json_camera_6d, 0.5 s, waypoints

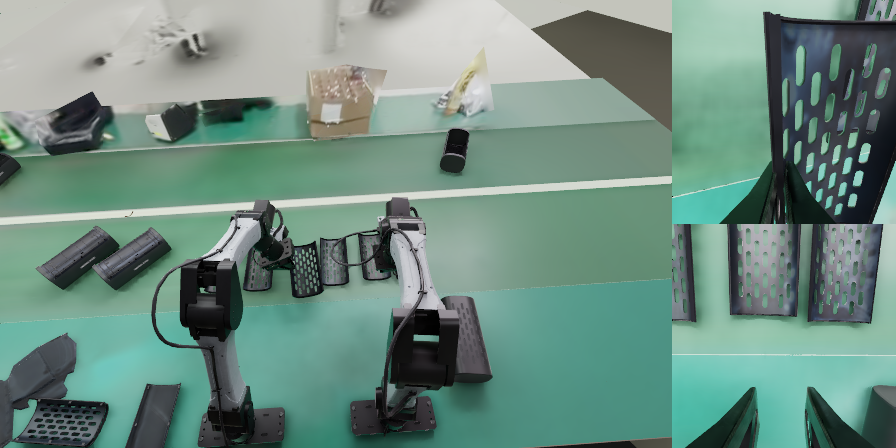R 149 113 854, 4 41 91, 99 -11 0, 31. L -138 127 949, 39 53 75, 90 -37 -21, 7. Camera 896, -3 -64 -77
{"right": {"position": [0.149, 0.113, 0.854], "rotation": [-0.104, -0.905, 0.412, 0.994, -0.112, 0.004], "gripper": 0.031}, "left": {"position": [-0.138, 0.127, 0.949], "rotation": [-0.171, -0.758, 0.630, 0.904, -0.375, -0.205], "gripper": 0.007}}

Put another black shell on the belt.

{"right": {"position": [0.106, 0.085, 0.900], "rotation": [-0.093, -0.906, 0.412, 0.978, -0.160, -0.131], "gripper": 0.032}, "left": {"position": [-0.164, 0.106, 0.998], "rotation": [-0.092, -0.757, 0.647, 0.920, -0.313, -0.235], "gripper": 0.000}}
